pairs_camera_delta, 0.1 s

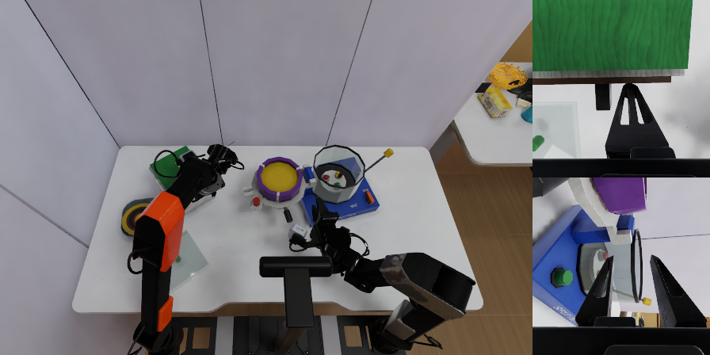R 144 77 878, -18 -74 65, 17 -67 -72, 37. L -199 32 937, -31 12 94, 80 -50 32, 0. Camera 943, 2 -53 -85

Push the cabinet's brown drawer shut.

R: position x=-12 y=+15 z=+3 rotation rx=+2.7 ry=+3.6 rz=-9.2 grip=+1 | L: position x=+0 y=+0 z=+0 rotation rx=+0.1 ry=+0.0 rz=-0.1
